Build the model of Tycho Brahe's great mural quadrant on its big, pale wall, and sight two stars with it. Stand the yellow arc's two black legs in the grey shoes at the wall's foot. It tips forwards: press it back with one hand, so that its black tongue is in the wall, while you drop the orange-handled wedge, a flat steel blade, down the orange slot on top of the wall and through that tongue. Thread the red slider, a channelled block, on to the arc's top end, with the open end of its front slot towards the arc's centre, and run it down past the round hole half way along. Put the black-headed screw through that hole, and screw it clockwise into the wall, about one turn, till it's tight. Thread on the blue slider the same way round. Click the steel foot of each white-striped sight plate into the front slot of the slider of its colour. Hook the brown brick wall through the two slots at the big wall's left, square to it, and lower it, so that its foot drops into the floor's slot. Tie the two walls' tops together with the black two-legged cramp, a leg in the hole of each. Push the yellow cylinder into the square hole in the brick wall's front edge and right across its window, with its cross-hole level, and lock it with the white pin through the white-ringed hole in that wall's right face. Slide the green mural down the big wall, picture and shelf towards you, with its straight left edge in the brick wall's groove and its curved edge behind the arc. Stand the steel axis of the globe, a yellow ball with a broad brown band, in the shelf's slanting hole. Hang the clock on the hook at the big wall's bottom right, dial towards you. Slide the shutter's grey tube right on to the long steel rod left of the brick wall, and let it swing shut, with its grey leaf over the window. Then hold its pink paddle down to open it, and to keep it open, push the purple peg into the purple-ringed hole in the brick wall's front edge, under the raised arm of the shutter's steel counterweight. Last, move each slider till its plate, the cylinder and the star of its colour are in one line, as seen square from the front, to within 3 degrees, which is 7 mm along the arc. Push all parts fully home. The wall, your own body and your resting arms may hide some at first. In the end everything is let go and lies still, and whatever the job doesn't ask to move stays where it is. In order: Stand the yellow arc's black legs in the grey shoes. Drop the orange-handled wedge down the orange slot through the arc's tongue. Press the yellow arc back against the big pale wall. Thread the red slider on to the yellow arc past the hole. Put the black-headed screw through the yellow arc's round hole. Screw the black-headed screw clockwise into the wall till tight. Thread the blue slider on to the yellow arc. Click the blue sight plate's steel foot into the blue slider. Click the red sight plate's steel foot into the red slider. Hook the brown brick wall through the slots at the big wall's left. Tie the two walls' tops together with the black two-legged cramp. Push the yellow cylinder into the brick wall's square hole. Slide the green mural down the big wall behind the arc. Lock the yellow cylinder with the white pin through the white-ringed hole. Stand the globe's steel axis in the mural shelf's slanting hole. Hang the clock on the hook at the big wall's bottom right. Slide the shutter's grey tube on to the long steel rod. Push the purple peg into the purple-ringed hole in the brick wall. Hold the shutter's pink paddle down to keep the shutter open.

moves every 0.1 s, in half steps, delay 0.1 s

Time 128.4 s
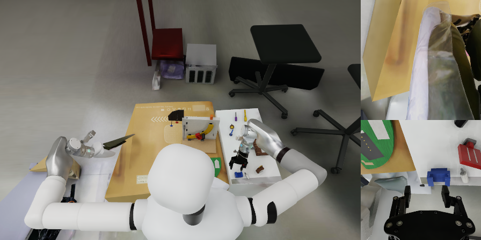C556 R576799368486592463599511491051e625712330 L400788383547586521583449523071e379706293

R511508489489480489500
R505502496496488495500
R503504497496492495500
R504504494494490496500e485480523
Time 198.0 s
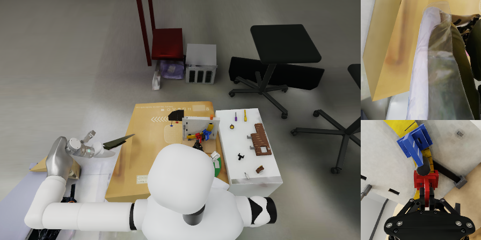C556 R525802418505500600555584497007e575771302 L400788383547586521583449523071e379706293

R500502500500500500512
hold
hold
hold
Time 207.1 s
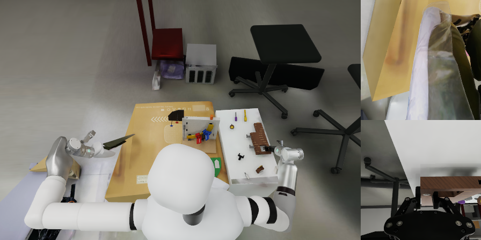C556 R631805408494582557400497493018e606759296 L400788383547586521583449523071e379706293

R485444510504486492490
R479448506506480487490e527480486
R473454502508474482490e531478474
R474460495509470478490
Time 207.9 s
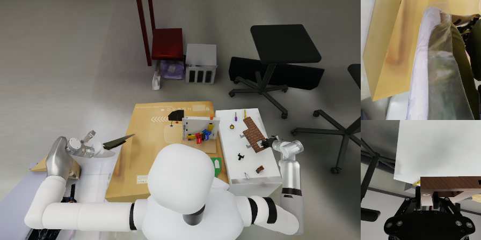C556 R620788409491578562411522460018e614753291 L400788383547586521583449523071e379706293

R477464496509474479490e525474480
R477462496509474479490e525472482
R474466495509472478490
R473466495509472479490
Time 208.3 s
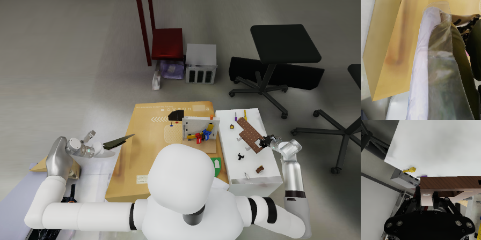C556 R614781408490575565425537445018e618749287 L400788383547586521583449523071e379706293

R475462496509472479490
R475462496509472479490
R474462495511472479490
R473460495511470477490
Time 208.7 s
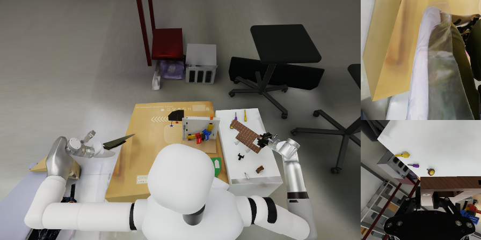C556 R609775407487573568445551434018e621745285 L400788383547586521583449523071e379706293

R471460496511470477490
R469458497513470478490e529456487
R466462496514470480490e532450484
R468466495512470476490
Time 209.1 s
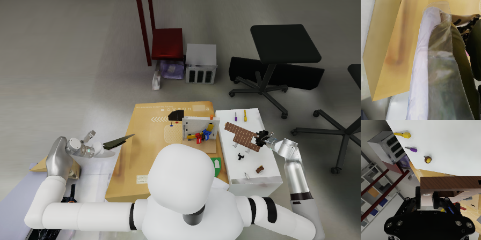C556 R602767406482569570469564429018e624740284 L400788383547586521583449523071e379706293

R482478496508482486490
R494488500503494497490
R503496501
hold
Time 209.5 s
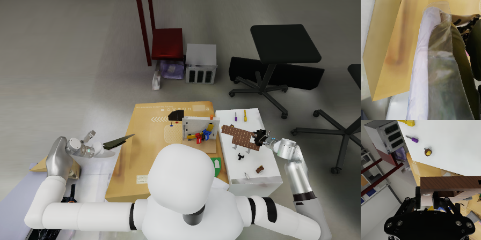C556 R599765405480568570479567429018e626736283 L400788383547586521583449523071e379706293

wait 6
R484486497507490491490
R469474497513478482490
R457470495513472482490e521460492
R460472496513472482490e523454493
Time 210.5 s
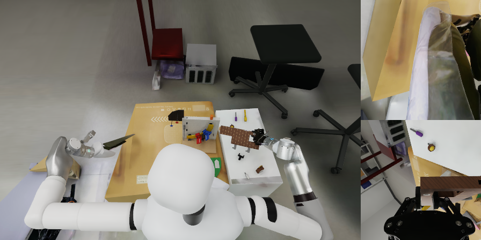C556 R594760405477564573493574433018e627734282 L400788383547586521583449523071e379706293

R461476493515472482490
R459476494515474484490
R458478496516476485490
R458478496516476485490
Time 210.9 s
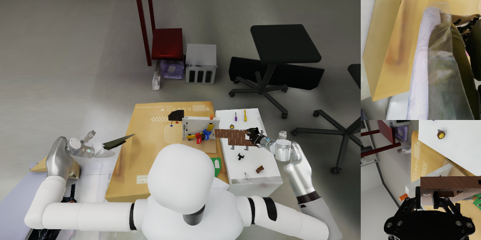C556 R586755404470559575515581443018e630728281 L400788383547586521583449523071e379706293

R457480495515476488490
R456480497517476487490
R456482497517478489490
R454482496518478491490
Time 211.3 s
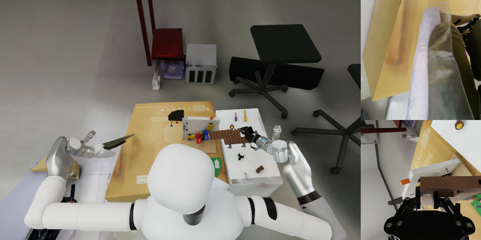C556 R577750404462552577531585457018e631725280 L400788383547586521583449523071e379706293

R450484497518478491490
R445486497520476490490
R445486495520474490490
R447488494518476491490
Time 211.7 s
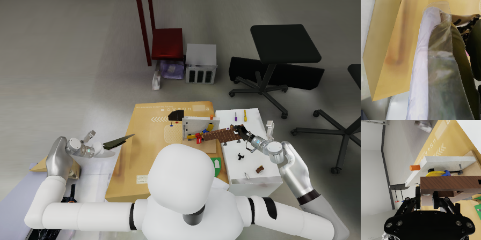C556 R567746404452543577542588477018e633722282 L400788383547586521583449523071e379706293

R449490496518478491490
R452492497518478491490
R452492499518476491490
R454496498517476489490
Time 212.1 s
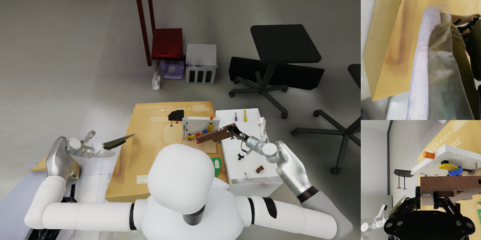C556 R556743403442535573549587497018e634717286 L400788383547586521583449523071e379706293

R458500496519476489490e507470531
R459500498519476489490e508458538
R459504498519476487490
R459504498520476484490
